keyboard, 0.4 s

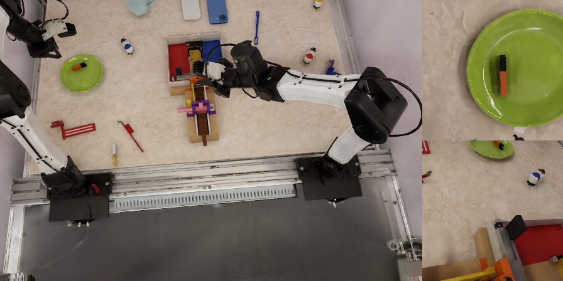R -34 767 416, -85 47 23, 14 -23 96, 17. L -508 799 533, 16 98 12, 40 5 -91, 29. Camera 912, 0 96 28, 100 0 0

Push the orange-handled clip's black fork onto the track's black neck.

R> x1
